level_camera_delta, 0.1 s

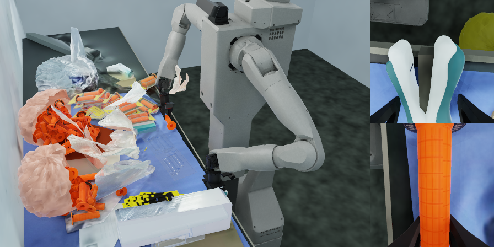R -113 1280 1931, 11 93 -35, -95 0 -30, 28. L 135 1292 1292, 1 100 0, 42 0 -91, 64. Base. Head 0 66. Camera 1316, 0 56 83, 100 0 0

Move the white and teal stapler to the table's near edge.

R500511502500500500496 L500500500500500500508
